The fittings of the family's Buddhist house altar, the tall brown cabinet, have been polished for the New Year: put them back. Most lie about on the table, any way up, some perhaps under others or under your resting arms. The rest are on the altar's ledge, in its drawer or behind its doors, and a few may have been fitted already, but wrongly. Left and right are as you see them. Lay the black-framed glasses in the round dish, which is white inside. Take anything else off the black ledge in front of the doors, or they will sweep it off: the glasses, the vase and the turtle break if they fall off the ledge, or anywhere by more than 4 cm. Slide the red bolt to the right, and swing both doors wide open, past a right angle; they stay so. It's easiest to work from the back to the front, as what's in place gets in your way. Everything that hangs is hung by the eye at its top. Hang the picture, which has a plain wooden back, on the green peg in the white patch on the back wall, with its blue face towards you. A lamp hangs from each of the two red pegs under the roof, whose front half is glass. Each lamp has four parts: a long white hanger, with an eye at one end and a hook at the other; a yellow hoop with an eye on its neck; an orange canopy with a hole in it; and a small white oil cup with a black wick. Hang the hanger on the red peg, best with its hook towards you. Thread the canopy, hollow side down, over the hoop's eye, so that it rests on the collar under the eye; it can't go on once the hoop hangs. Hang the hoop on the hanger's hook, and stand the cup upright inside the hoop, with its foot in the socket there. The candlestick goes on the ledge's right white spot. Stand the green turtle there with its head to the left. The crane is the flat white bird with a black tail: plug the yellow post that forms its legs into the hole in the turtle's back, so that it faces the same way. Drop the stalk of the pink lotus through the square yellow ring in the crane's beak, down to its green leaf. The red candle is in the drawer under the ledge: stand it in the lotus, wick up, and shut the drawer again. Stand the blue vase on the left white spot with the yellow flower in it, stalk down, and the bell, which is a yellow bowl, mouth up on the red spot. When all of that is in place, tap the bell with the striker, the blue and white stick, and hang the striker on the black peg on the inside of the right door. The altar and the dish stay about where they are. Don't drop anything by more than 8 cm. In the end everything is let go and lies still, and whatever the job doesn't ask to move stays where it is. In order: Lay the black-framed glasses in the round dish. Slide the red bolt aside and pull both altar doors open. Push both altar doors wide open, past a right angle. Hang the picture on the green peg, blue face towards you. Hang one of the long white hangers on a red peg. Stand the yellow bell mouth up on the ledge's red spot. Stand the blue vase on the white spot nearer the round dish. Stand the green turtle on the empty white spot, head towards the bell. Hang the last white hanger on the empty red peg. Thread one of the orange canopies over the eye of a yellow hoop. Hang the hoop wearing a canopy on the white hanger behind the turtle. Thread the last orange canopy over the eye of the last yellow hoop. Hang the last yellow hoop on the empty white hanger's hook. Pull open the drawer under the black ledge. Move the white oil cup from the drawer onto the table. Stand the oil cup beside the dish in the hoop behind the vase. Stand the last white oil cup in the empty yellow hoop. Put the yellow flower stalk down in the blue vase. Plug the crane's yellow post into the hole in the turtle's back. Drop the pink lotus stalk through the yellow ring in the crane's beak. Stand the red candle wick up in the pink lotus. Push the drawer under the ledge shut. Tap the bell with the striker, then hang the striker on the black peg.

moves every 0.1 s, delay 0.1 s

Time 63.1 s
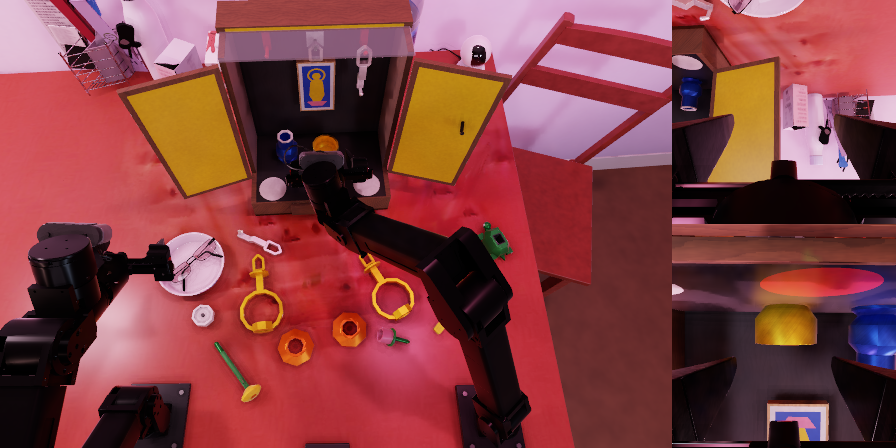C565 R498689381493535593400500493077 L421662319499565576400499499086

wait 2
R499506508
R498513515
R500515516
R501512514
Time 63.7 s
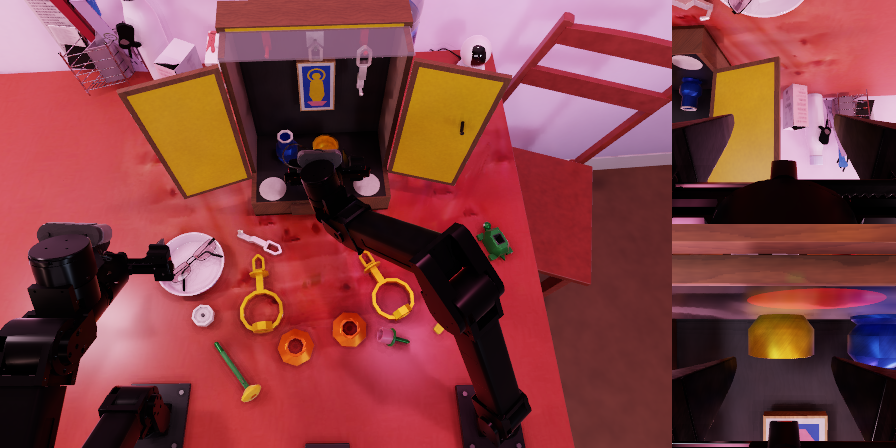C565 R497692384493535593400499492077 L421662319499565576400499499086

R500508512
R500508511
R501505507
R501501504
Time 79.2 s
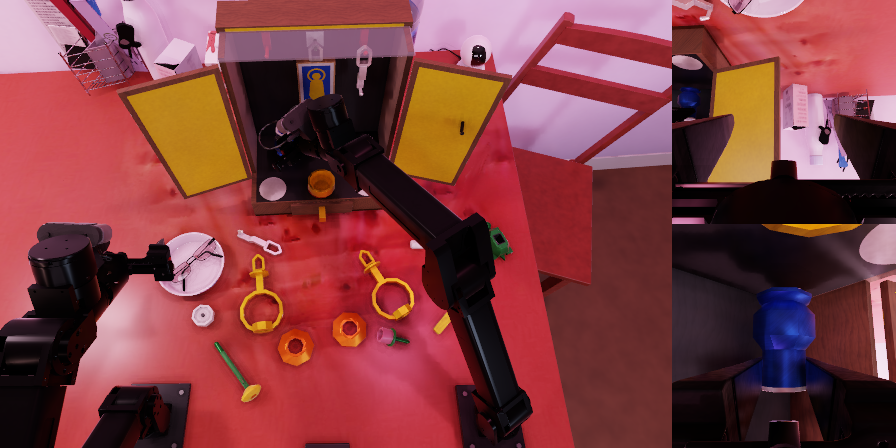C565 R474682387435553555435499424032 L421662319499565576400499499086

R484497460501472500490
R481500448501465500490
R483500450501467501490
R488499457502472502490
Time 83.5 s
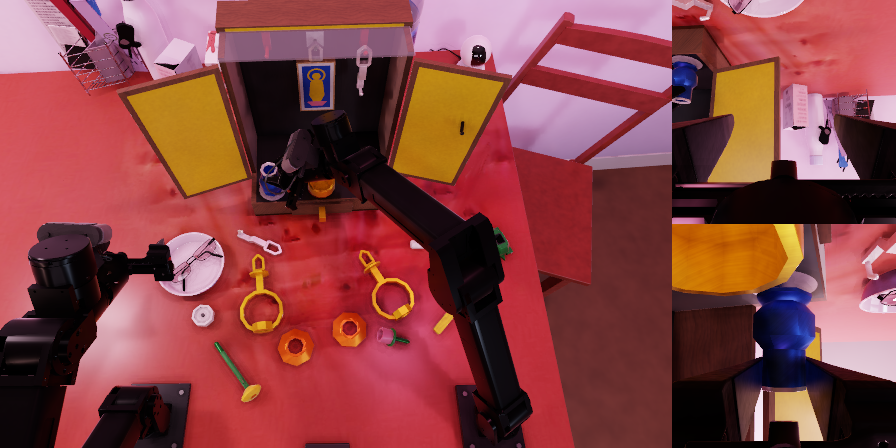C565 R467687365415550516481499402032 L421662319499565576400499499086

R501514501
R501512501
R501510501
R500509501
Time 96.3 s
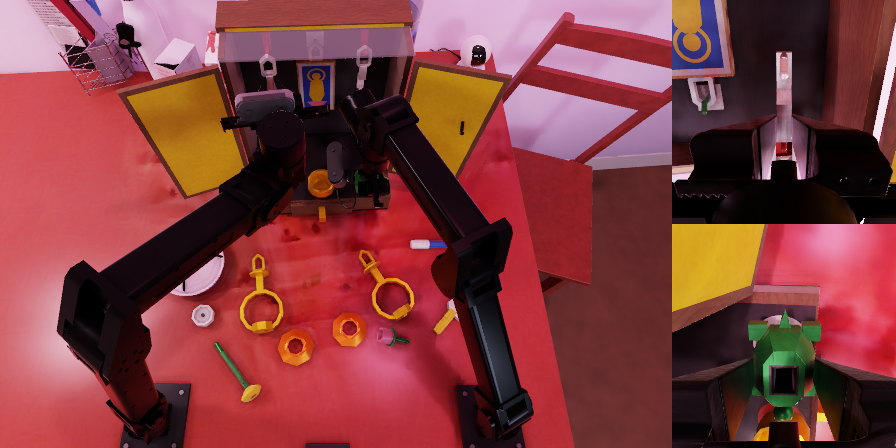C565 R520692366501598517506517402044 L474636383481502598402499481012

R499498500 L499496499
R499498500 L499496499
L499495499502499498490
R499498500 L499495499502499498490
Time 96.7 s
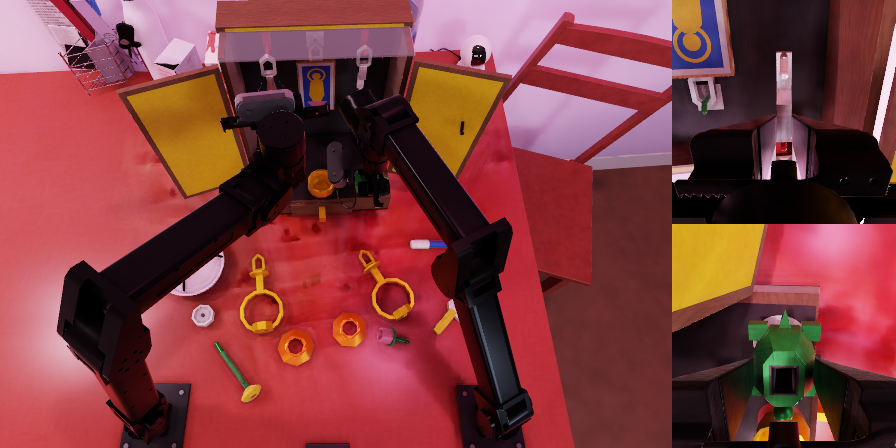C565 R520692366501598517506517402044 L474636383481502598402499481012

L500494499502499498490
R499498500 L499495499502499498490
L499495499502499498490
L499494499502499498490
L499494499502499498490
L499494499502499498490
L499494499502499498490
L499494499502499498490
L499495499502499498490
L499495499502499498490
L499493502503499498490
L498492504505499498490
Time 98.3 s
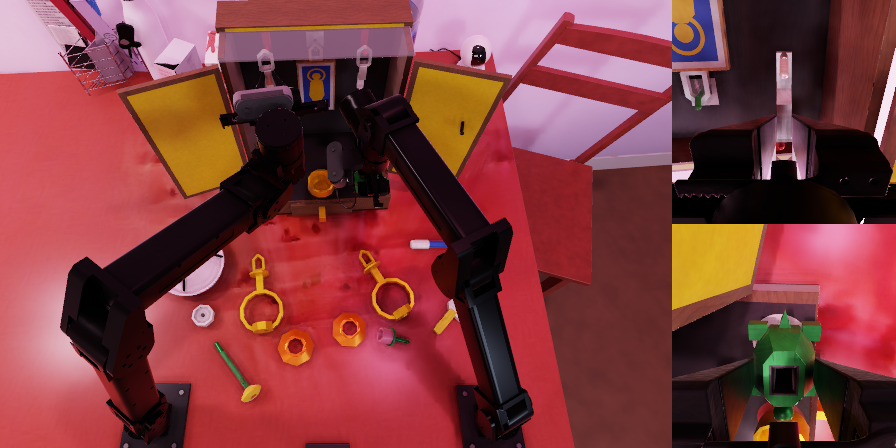C565 R520692366500599517506517402044 L473634385480499598402501480012

L499499507
L499500507
L499500507
L499500507
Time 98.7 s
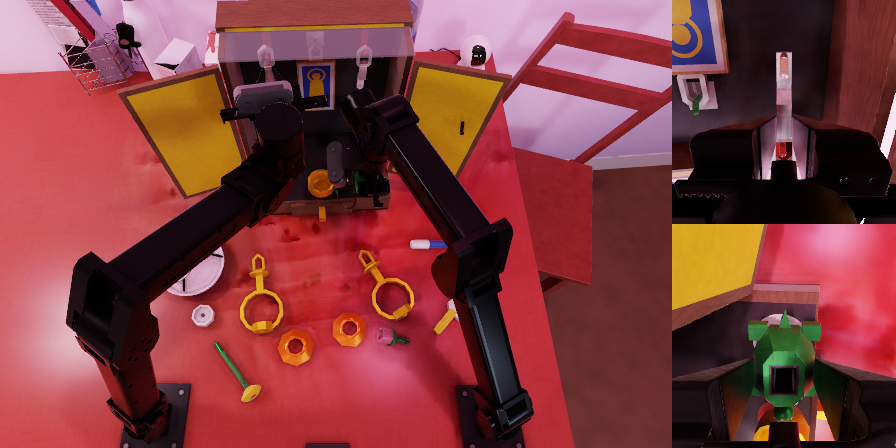C565 R520692366500598517506517402044 L473634387480499598402501480012

L499500507
L500501506
L500502505
L500503504
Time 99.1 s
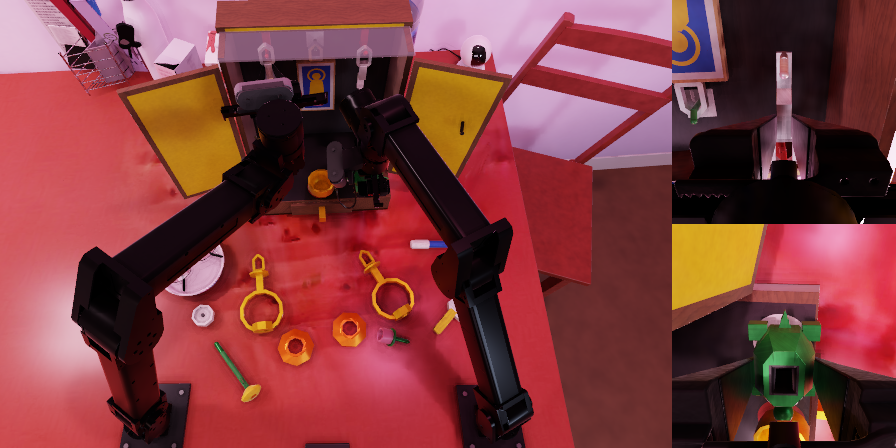C565 R520692366500598517506517402044 L473636389480499598402500480012

L499502503
L499503502
L499505501
L499506501
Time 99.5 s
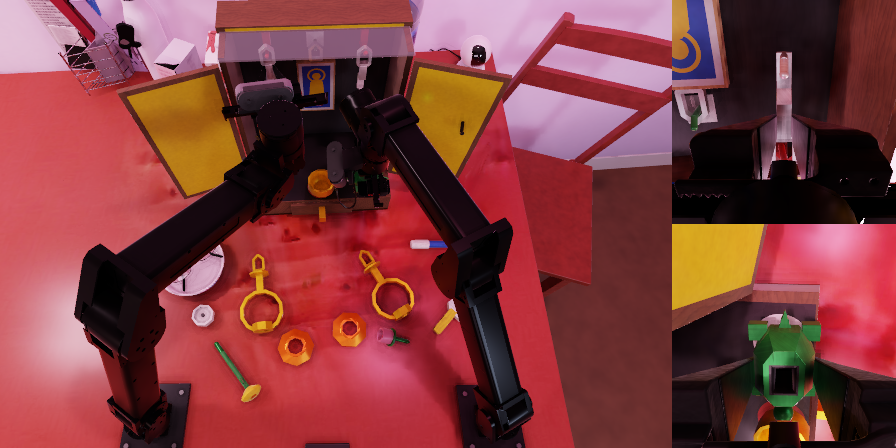C565 R520692366500598517506517402044 L473637390480499598402500480012

L500506501
L499506501
L499507501
L499506501
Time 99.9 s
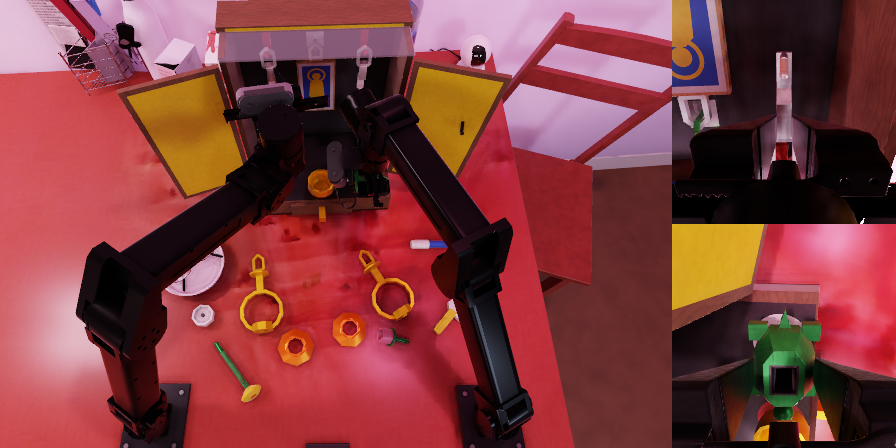C565 R520692366500598517506517402044 L473639390481498598402501481012

L499506501
L499507501
L499506501
L499506501
L499507501
L499507501
L499506501
L499506501
L499507501
L499506501
L499506501
L499507501
L499507501
L499506501
L499506501
L499507501
L499506501
L499506501
L499507500
L499507501
L499506501
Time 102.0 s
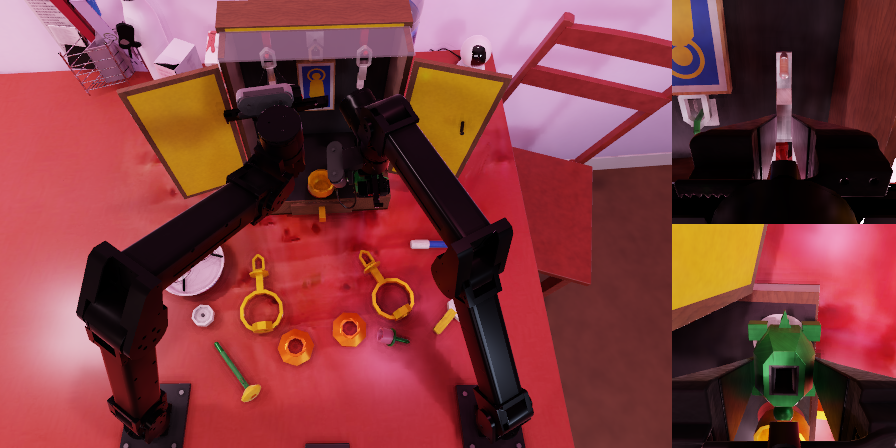C565 R520692366500598517506517402044 L473639390481497598402502481012

L499506501
L499507501
L499507501
R500503501 L499506501
R499506502 L499506501
R499507502 L499507501
R499509501 L499507501
R500511501 L499506501
R499510501 L499506501
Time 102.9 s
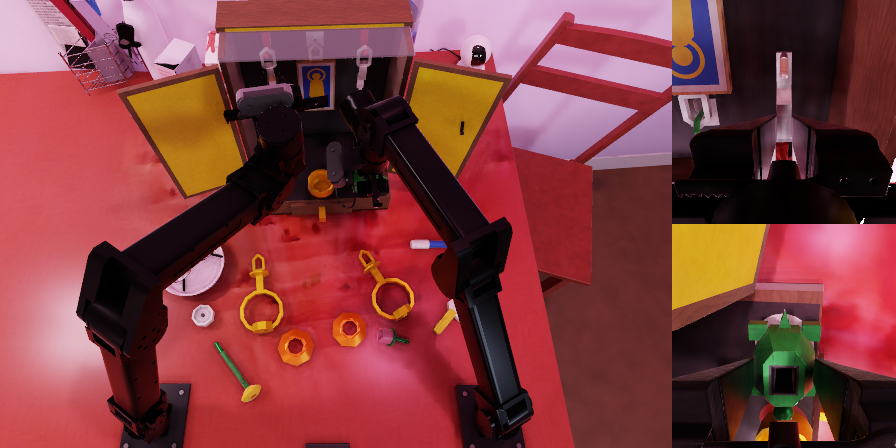C565 R520693367499598518506518402044 L473639390481497598402502481012

R499510501 L499507501
R499511501 L499507501
R499511501 L499506501
R499511501 L499507501
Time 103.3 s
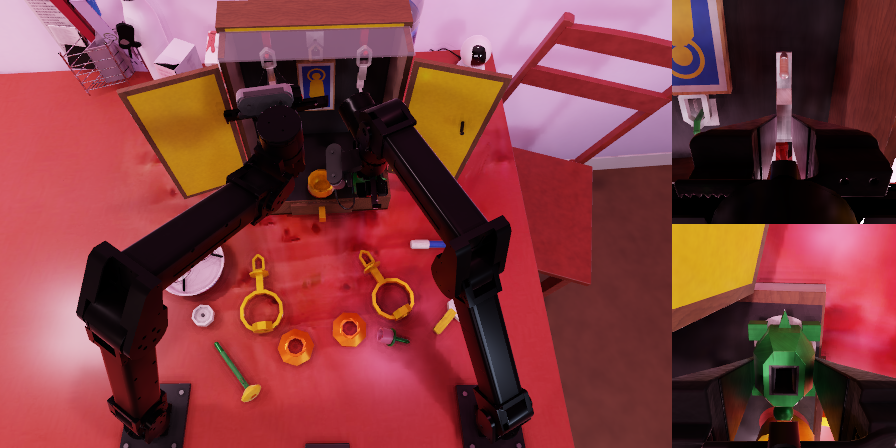C565 R520695367499598518506518402044 L473639390481497598402502481012

R499513501 L499507501
R500513501 L499506501
R499513501499501500490 L499506501
R499514501 L499507501
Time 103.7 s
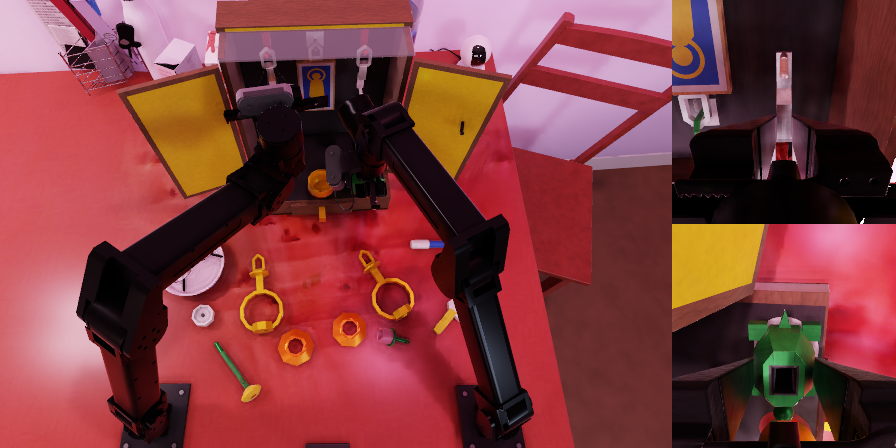C565 R519697368499598519506519402044 L473639390481497598402502481012

R499512501 L499507501
R500509501 L499506501
R500500500500500500490 L499506501
L499507501
L499507501
L499506501
R500502500500500500524 L499506501499499501516
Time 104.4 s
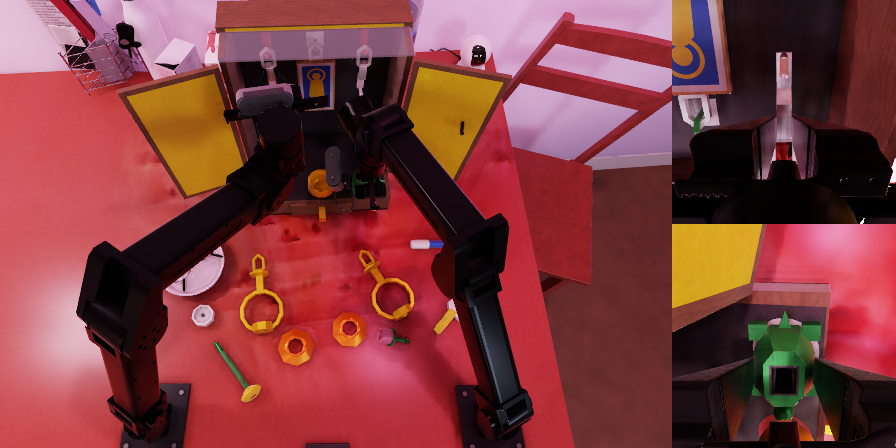C565 R519698368499598519506519402044 L473639390481497598402502481012

R500501500500500500524 L499507501499499501516
R500501500500500500520 L499506501499499501512
R501504498 L499503500
R501505498 L498502500
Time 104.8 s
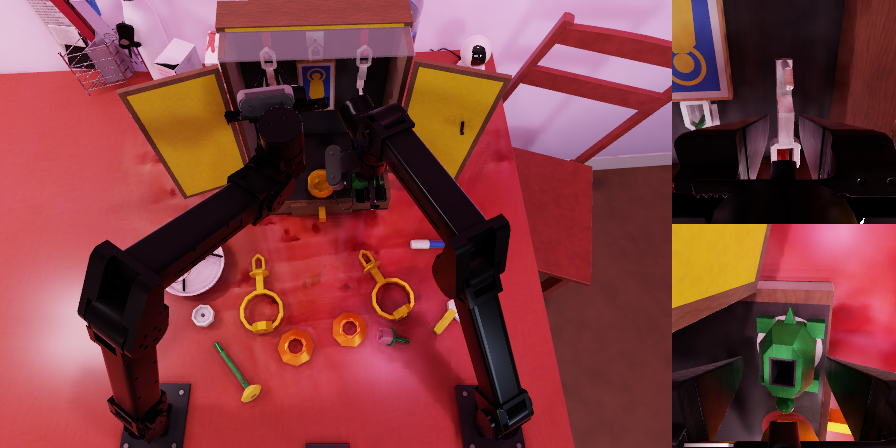C565 R519697368498598520506520402066 L473640390481498598402501481026

R501505498 L498502500
R501505498 L499502500
R502493495 L501500487
R502481492 L504498474501499499500
R501478483497503499469 L507497464499500496540
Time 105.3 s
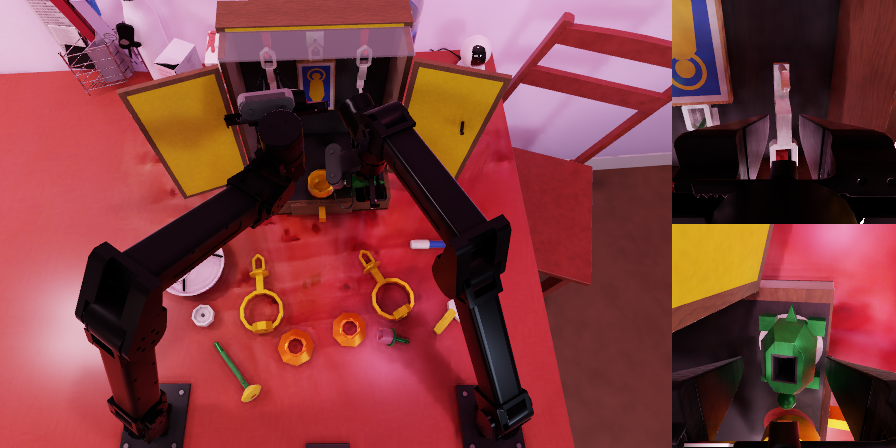C565 R519694368498598521506521402066 L474641388481499598402500481026

R499482475495506498469 L506497461497500494540
R497497459492517500481 L503513464486506489540
R499509446491528502500 L502528468477512486528
R502515443491535503500 L500541469471514483516
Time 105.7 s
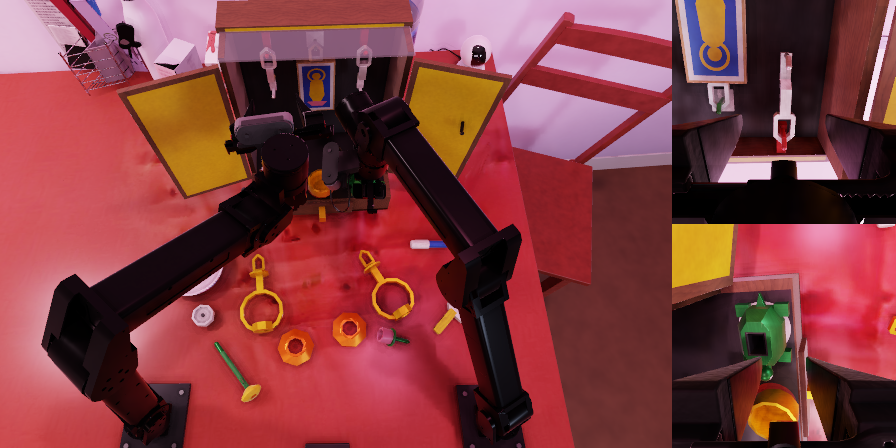C565 R519688357500599516493516401036 L476641374487510599401507486077

R503517446493537504500 L500547467468513481505
R506520447493538503500 L499548461467509480500
R508521447493538503500 L497546457467505480500
R511524449494538502500 L497543453467501480500
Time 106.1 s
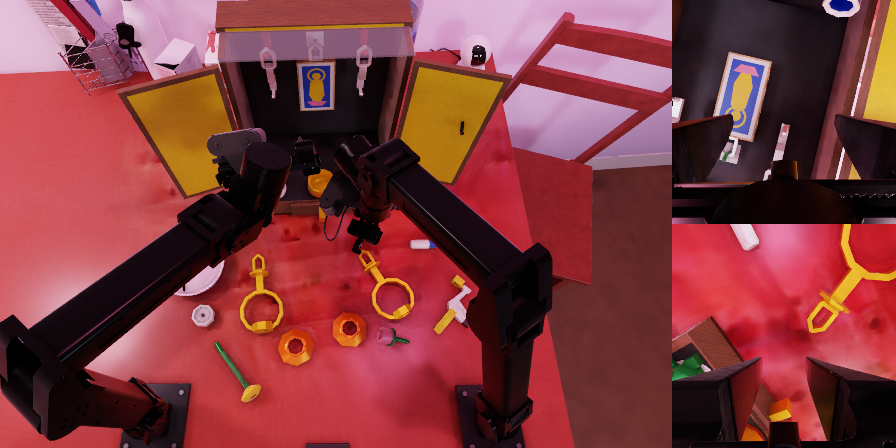C565 R521693336502600506451506413035 L476657360509548587404527495088

R513527451494538502500 L496541450467499480500
R511528465496532502500 L496537448467496480500
R508526479497526502500 L496534447467494481500
R504517492499515501500 L497531446467491482500
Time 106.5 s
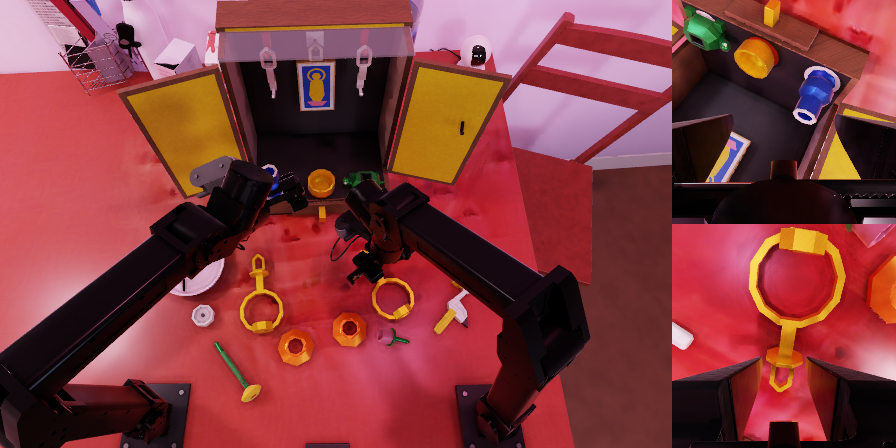C565 R526702319500600499420500441035 L475672341524576560413545479088

R502508497499507500500 L498528446467489483500
R502503499 L499526447467487484500
R503503498 L500524448467486485500
R503503498 L503523450468485487500
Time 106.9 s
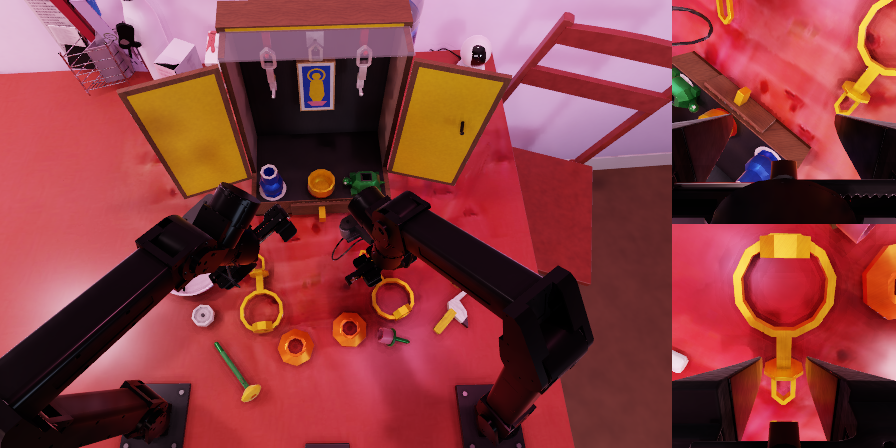C565 R526704318498600499415498448035 L474681323535588532426547452088

R503503498 L504523452468484488500
R503502498 L506525453468483488500
R502502499 L508526454467482489500
R502501499 L511531459469481490500
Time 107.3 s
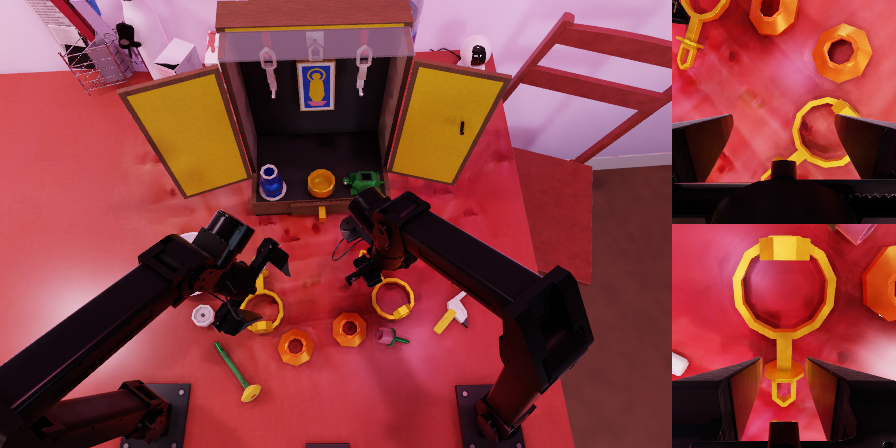C565 R526704318499600499414498449035 L476692301548588499447528420088

R502501499 L514536461471482490500
R502501499 L512533471479486492500
R502501499 L510527480486489494500
R502501499 L507514492494493497500
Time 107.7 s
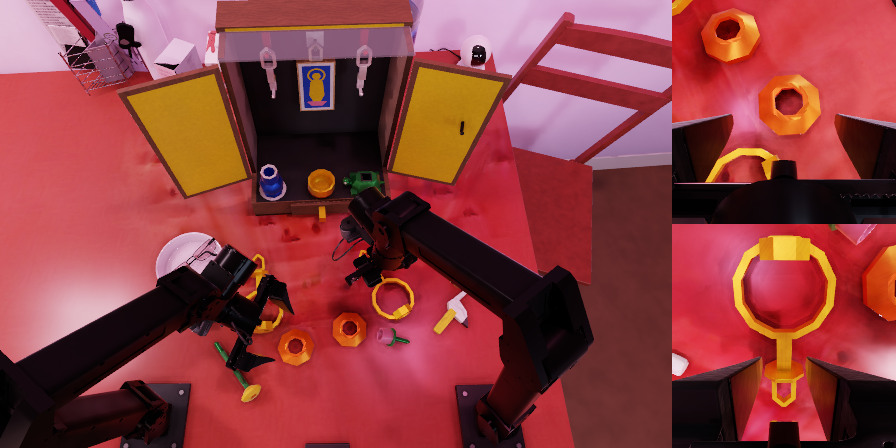C565 R526704318499600499414498449035 L479705287558579481465503407088

R501501499 L504504499498497498500
L502500502
hold
hold
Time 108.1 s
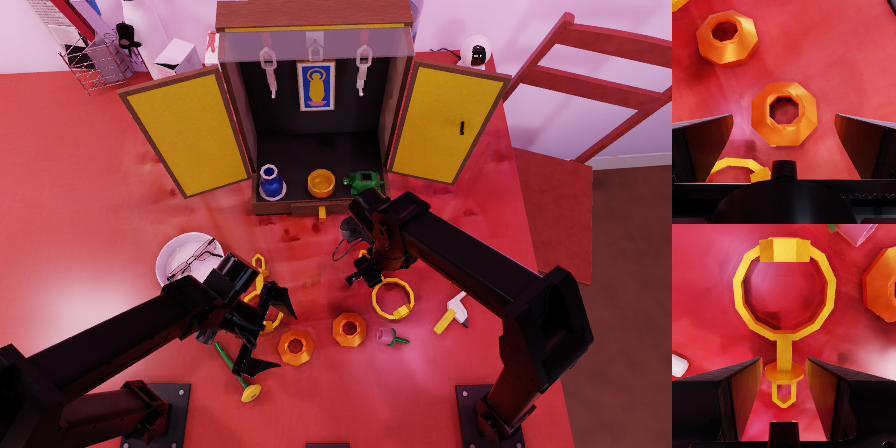C565 R526704318499600498414498449035 L481708285562576480470500405088

hold
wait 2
R500512500 L504510499
R500522500 L509520498
R499524501 L511521498
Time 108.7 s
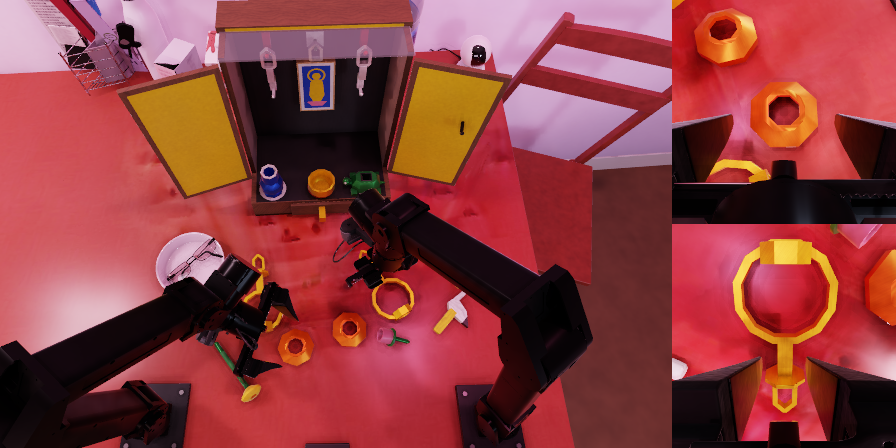C565 R526707317500600498414499449035 L482710285562576480470499405088

R497520504 L510517500
R497511504 L506508501
R498504502 L503503501
hold
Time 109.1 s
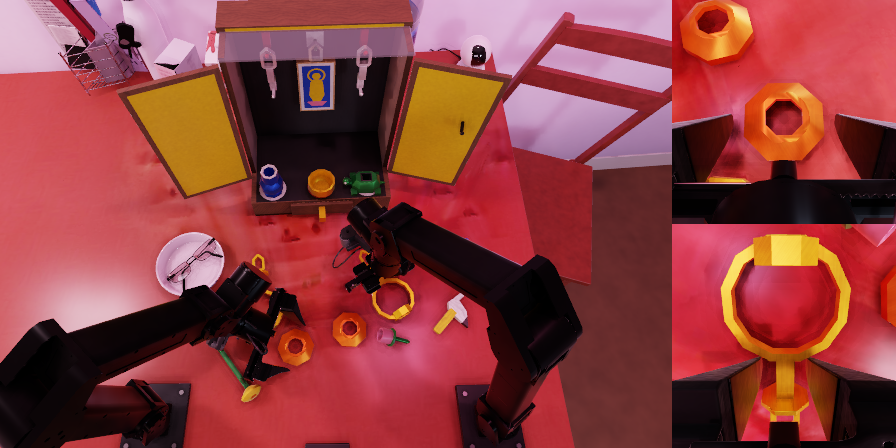C565 R526713317500600498414499449035 L484716284562576480470499405088

hold
R499500501501499500465 L500501500500500501460
R499500501501499500465 L500501500500500501460
R500500501501500500480 L500500500500500500460
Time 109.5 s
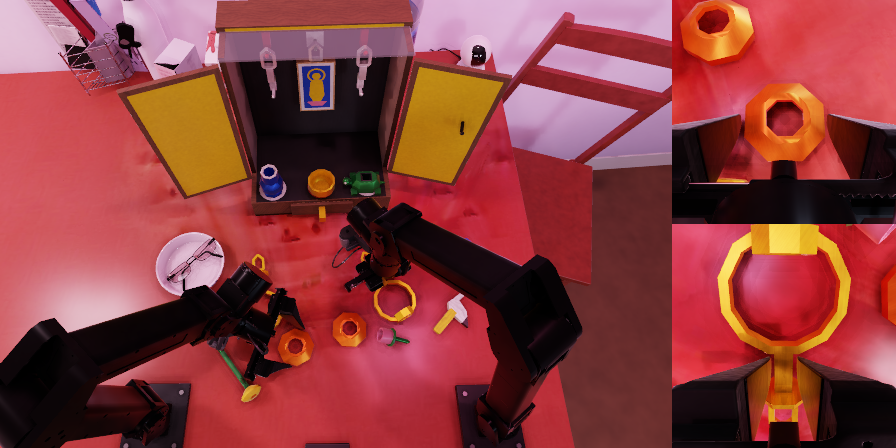C565 R526714318500600498414499449017 L485716284562576480470499405070

R500500501500500500487 L500500500501500500460
R500500501500500500487 L500500500501500500460
R500500500500500500487 L500500500500500500460
R500482500 L500482500
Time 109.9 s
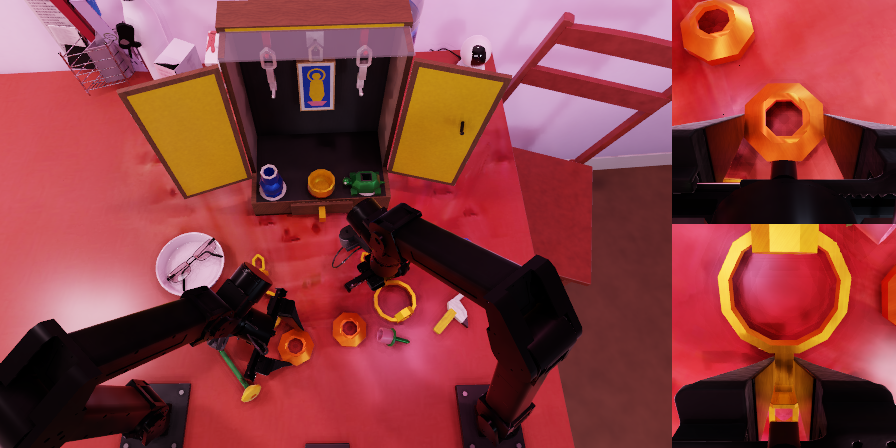C565 R526714318500600498414499449014 L485716284562576481470500405066

R500465500 L500465500
R500470500 L500472500
R501486499 L498490498
R501498498 L498500497
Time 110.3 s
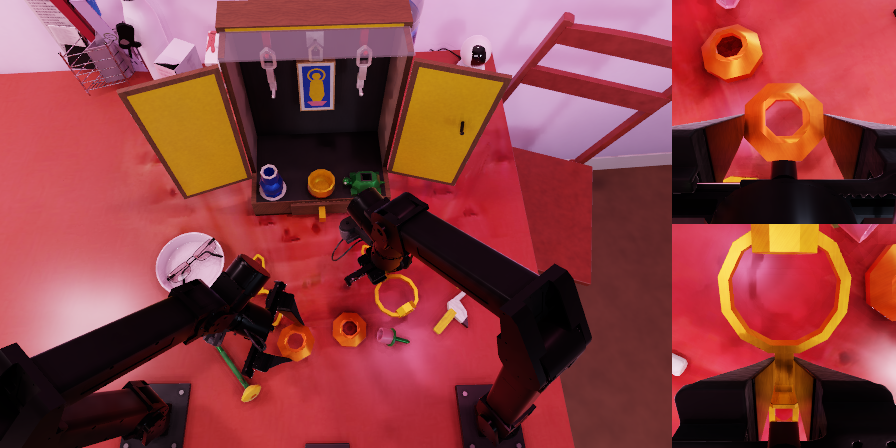C565 R526705318499600499414499449014 L485707285562576481470501405066

hold
hold
R499498501
R500498501
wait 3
R494490502505497506490 L506488503502499500490
R488481503508495512490 L511476506503497499490
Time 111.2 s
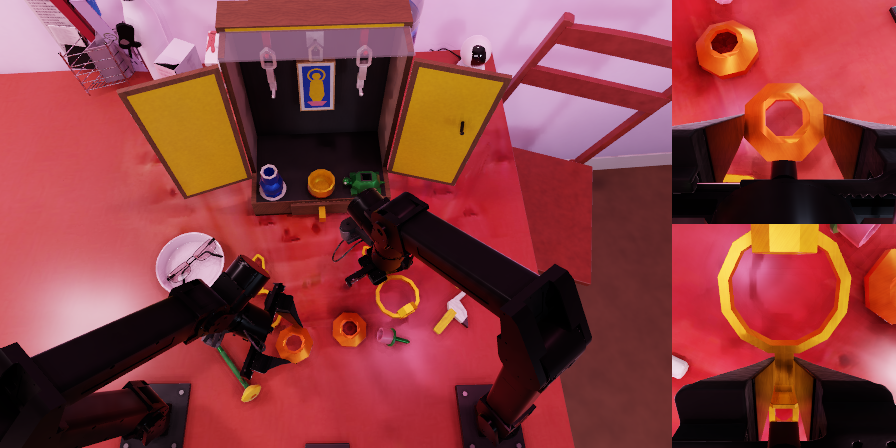C565 R526705318500600499414499448014 L485707284561577481470500405066

R482470503515493520490 L516460510504495499490
R478465501519491526490 L518452512504493500490
R478463499522491528490 L517447512503492500490
R478463499524491528490 L515447511502492501490
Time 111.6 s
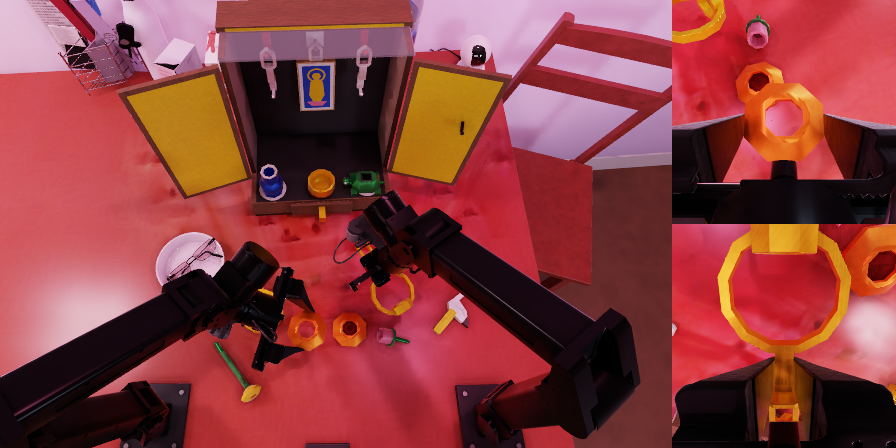C565 R521694317476596517420490441014 L492690289565576489476507403066

R481466497525492527490 L513446510501492501490
R482466496526493528490 L512446511501492500490
R483467496526493529490 L510447512500492500490
R483465497527493529490 L510447513499492500490
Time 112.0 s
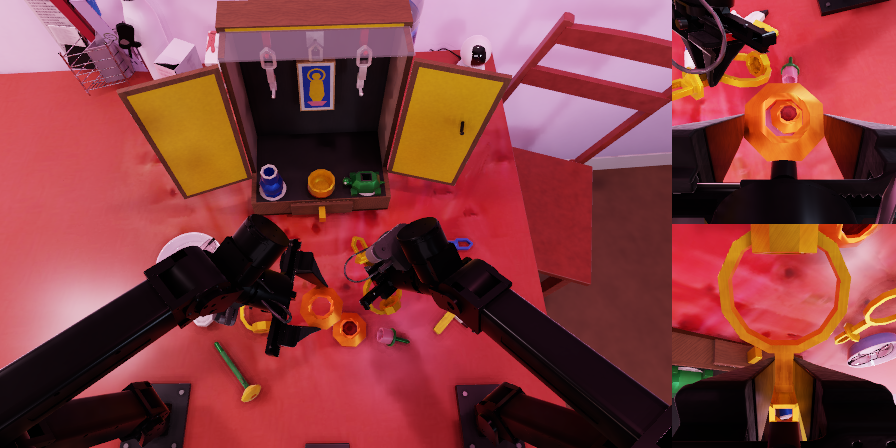C565 R517684314446575538429484431014 L498668293567575497485510402066

R486464498528492529490 L512449516498492500490
R488463498528492529490 L513451518498492501490
R491462497530491527490 L521462526495492502490
R494459495531490526490 L527473532493492502490
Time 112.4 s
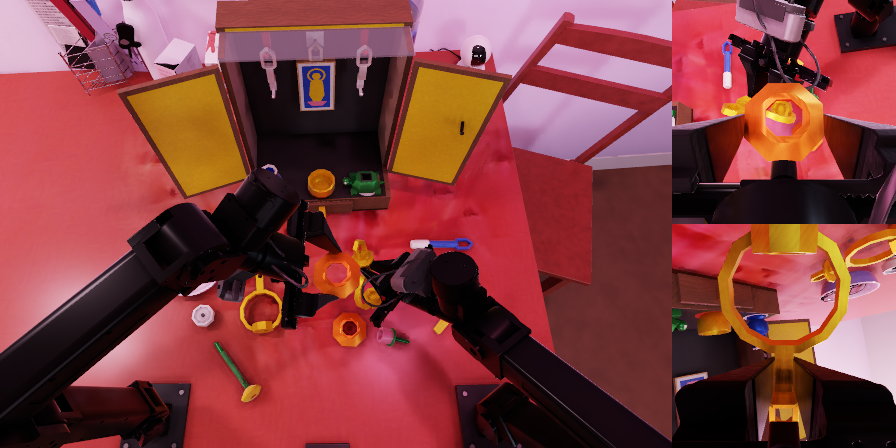C565 R513677313423540551440485421014 L505646301568573503494509401066

R497462494528491521490 L527494528492494503490
R499466493525491517490 L523509521492496503490
R499476495516494510490 L513509510495498502490
R499483496509497506490 L505504504
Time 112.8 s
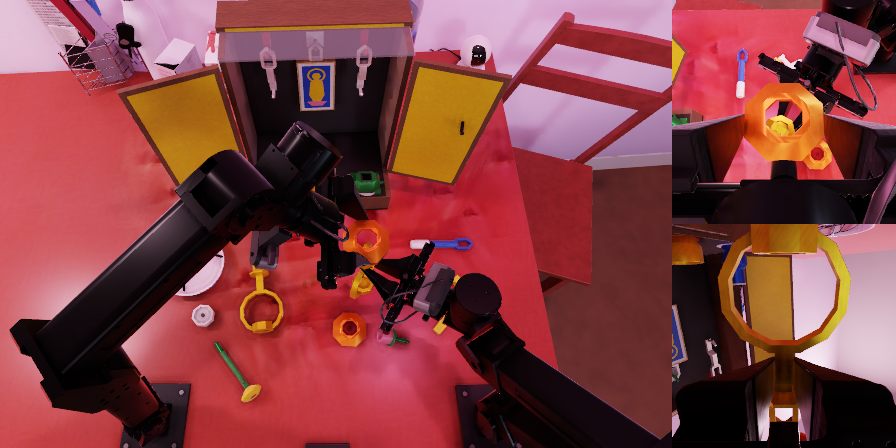C565 R513669312414509550450495414014 L514643310566575502501502400066

R499489497505499503490
R500492498504499502490
R500493498503499502490
R500493498503499502490
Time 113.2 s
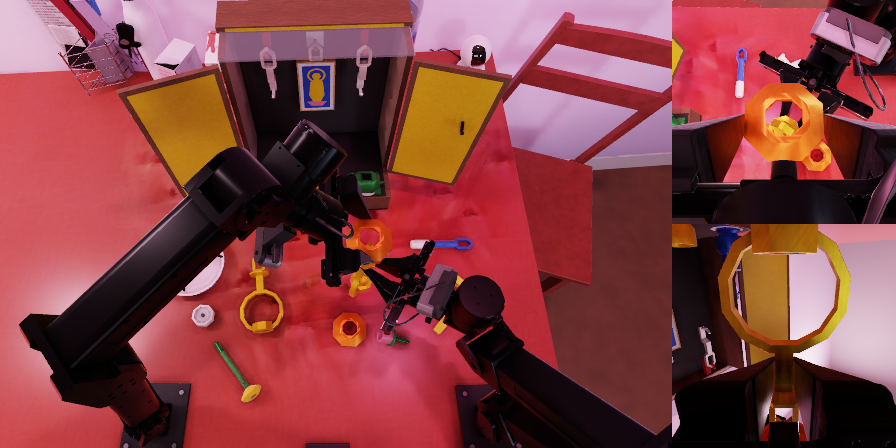C565 R512667311413504549451497413014 L515644311565576501502500400066

R500493498503499502490
R500493498503499502490
R500493498503499502490
R500495498503499501490
R500497499
hold
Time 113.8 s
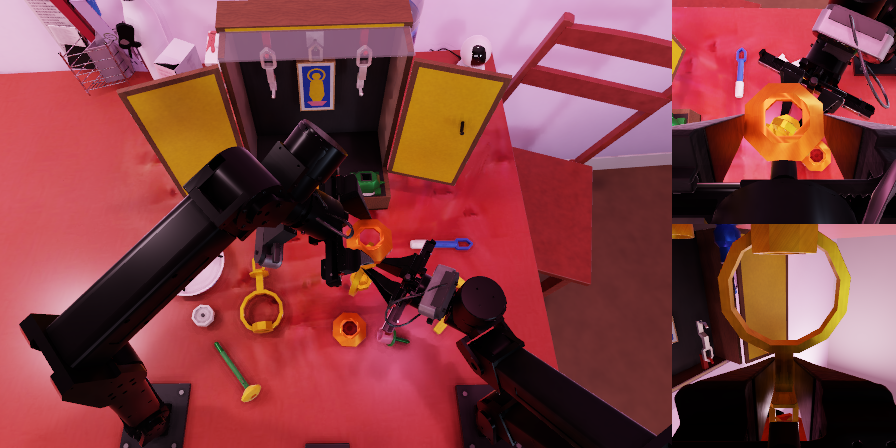C565 R513665311412501548452499412014 L515644311565576501501500400066

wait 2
L501503500499500501490
L502506500498500503490
L502507499498500503490
L501508498
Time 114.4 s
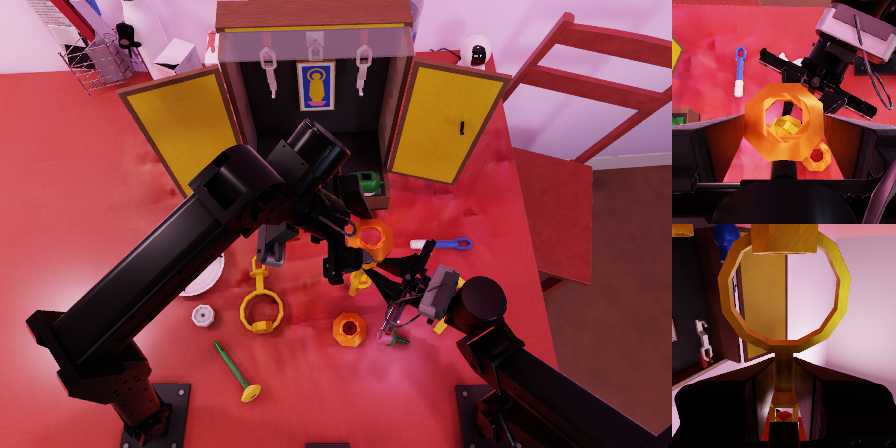C565 R512665311412501548452499412014 L515645311564576500502498400066

L500507499
L500507499
L500506500
L499507500
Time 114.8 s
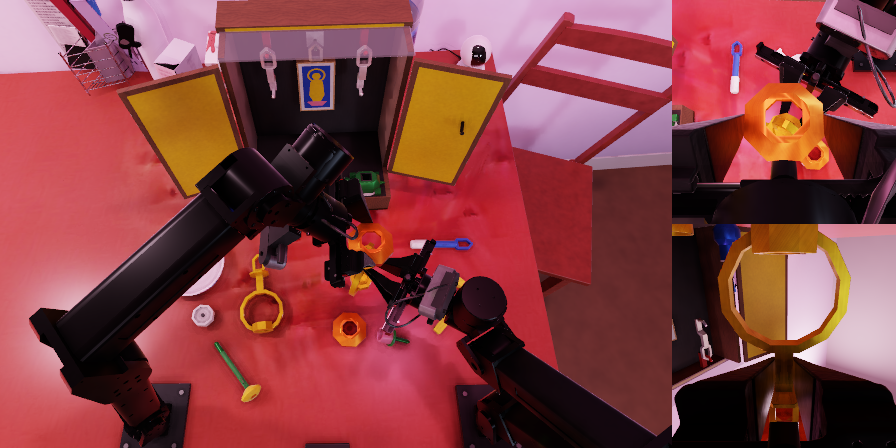C565 R512665311412501548452500412014 L516648311564577499502497400066

L500506500
L500506500
L500507500
L499507500
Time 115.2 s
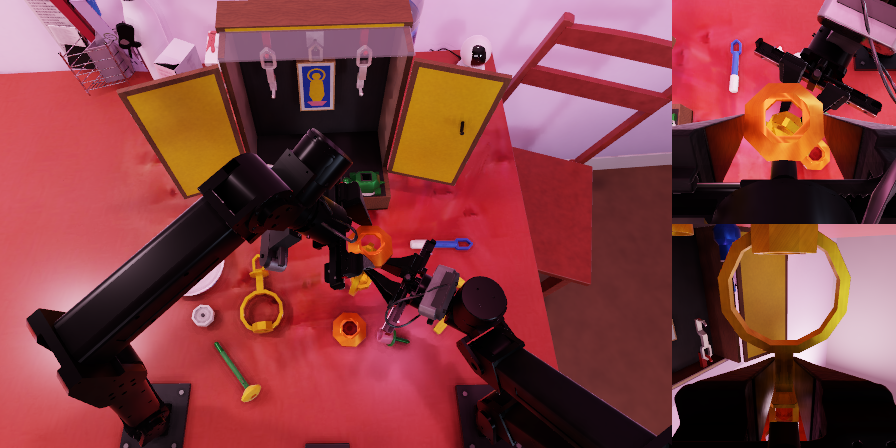C565 R513665311412501548452500412014 L516650311564577499502497400066

L500507500
L500507500
L500506500
L499506500
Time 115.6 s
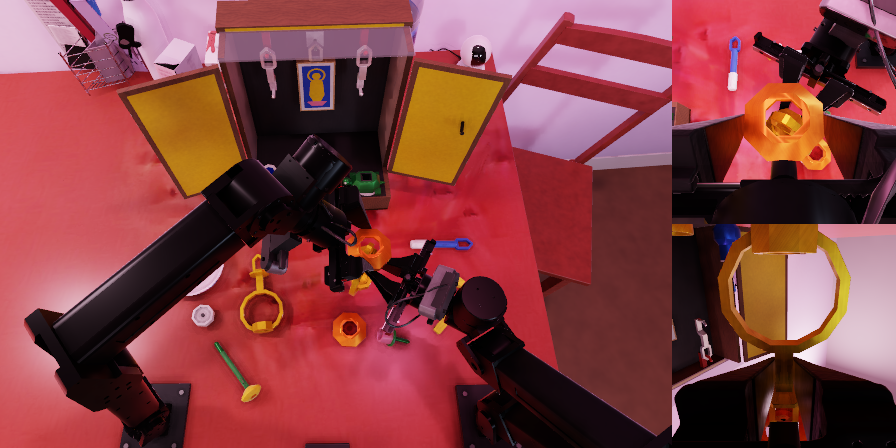C565 R513665311412501548452500412014 L516653311564577499502497400066

L499507500
L500506500
L500506500
L499507500
